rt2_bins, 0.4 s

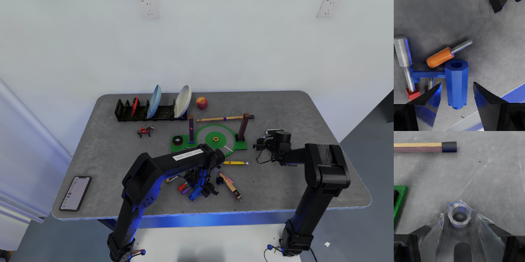R 474 -332 26, 79 2 -61, 2 -100 0, 44. L 218 28 28, -14 12 -98, -70 -71 1, 43. Camera -106 49 832, 63 -3 -78, -4 -100 1

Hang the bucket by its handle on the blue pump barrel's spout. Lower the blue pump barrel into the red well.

0 134 128 123 128 128 128 132 127 129 120 128 128 128 133
